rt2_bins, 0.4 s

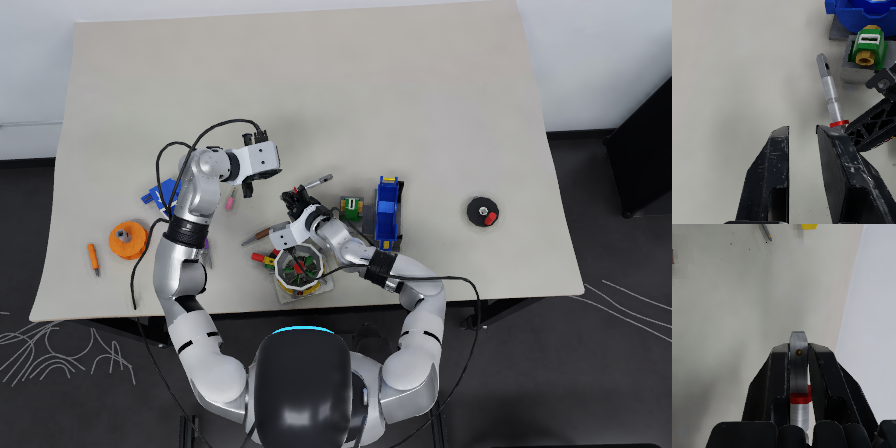R 387 65 110, 66 57 -50, 42 27 87, 10. L 408 75 218, 36 -61 -70, -93 -18 -32, 15. Camera -10 -36 1051, 34 0 -94, -1 -100 -1

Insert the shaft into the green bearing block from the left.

0 129 136 109 132 172 62 255 128 128 128 128 128 128 205
